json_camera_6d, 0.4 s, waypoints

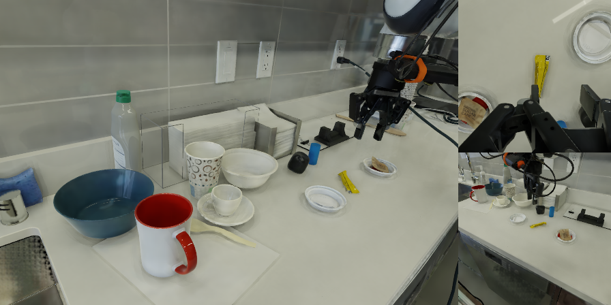R 327 -41 684, -12 91 41, -98 -4 -20, 45. Camera 395, 8 -89 -44
{"arm": {"position": [0.327, -0.041, 0.684], "rotation": [0.167, 0.423, -0.891, -0.979, -0.036, -0.200], "gripper": 0.045}}

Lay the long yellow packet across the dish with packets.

{"arm": {"position": [0.324, 0.026, 0.752], "rotation": [-0.027, 0.436, -0.900, -0.996, -0.084, -0.010], "gripper": 0.046}}
